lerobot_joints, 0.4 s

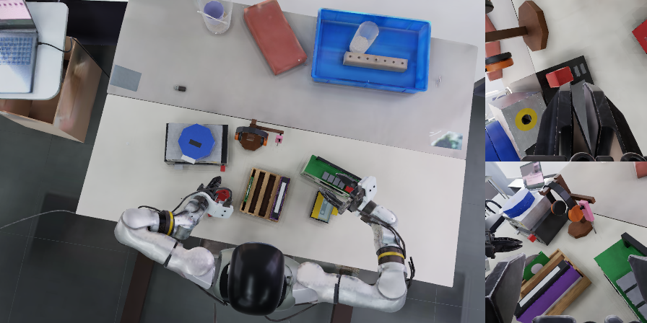R joints -59 -110 84 -12 110 -2 52, 267 -181 183, 51 81 -30, 65 -59 -49, 78. L joints -82 86 -120 -57 -2 49 11, 246 134 68, 70 -29 -65, -59 29 -76, 8. Camera 106 41 1333, 16 2 -99, 14 -99 0
{"right_j1.pos": -59.2, "right_j2.pos": -109.5, "right_j3.pos": 84.1, "right_j4.pos": -11.5, "right_j5.pos": 109.5, "right_j6.pos": -2.4, "right_j7.pos": 51.9, "right_grip.pos": 96, "left_j1.pos": -82.0, "left_j2.pos": 86.5, "left_j3.pos": -119.6, "left_j4.pos": -56.7, "left_j5.pos": -2.0, "left_j6.pos": 48.8, "left_j7.pos": 11.3, "left_grip.pos": 10}

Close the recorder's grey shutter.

{"right_j1.pos": -59.2, "right_j2.pos": -109.5, "right_j3.pos": 84.1, "right_j4.pos": -11.5, "right_j5.pos": 109.5, "right_j6.pos": -2.4, "right_j7.pos": 51.9, "right_grip.pos": 97, "left_j1.pos": -70.9, "left_j2.pos": 89.1, "left_j3.pos": -118.8, "left_j4.pos": -53.4, "left_j5.pos": -8.3, "left_j6.pos": 49.6, "left_j7.pos": 29.1, "left_grip.pos": 0}
